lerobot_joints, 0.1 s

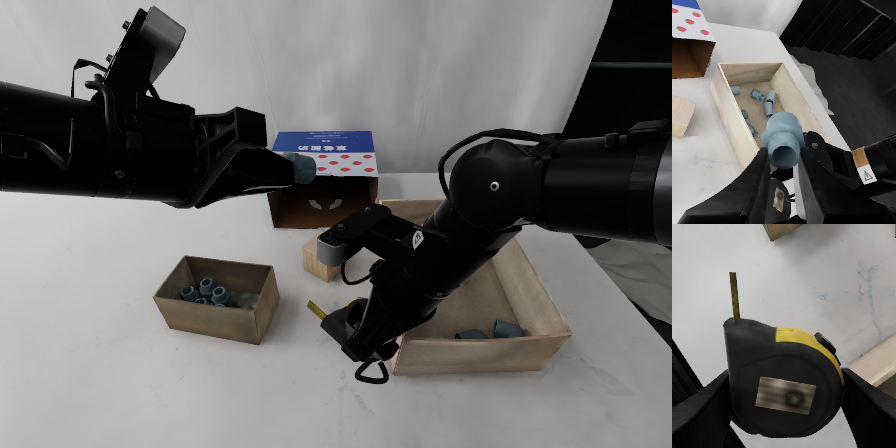R joints 36 81 -51 21 48 -25, 195 -63 146, 9 38 -92, 80 -58 -16, 67. L joints -38 61 -55 -13 27 -24, 229 32 325, 55 -69 -47, -44 -72 54, 18. Camera -33 -29 482, 77 1 -63, 1 -100 -1
{"right_j1.pos": 35.5, "right_j2.pos": 80.7, "right_j3.pos": -50.7, "right_j4.pos": 21.2, "right_j5.pos": 47.9, "right_j6.pos": -25.0, "right_grip.pos": 68, "left_j1.pos": -37.7, "left_j2.pos": 60.7, "left_j3.pos": -55.3, "left_j4.pos": -13.2, "left_j5.pos": 26.6, "left_j6.pos": -23.5, "left_grip.pos": 18}

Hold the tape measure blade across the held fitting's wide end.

{"right_j1.pos": 47.1, "right_j2.pos": 97.1, "right_j3.pos": -54.6, "right_j4.pos": 7.6, "right_j5.pos": 43.6, "right_j6.pos": -18.8, "right_grip.pos": 26, "left_j1.pos": -37.7, "left_j2.pos": 60.7, "left_j3.pos": -55.3, "left_j4.pos": -13.2, "left_j5.pos": 26.6, "left_j6.pos": -23.5, "left_grip.pos": 0}
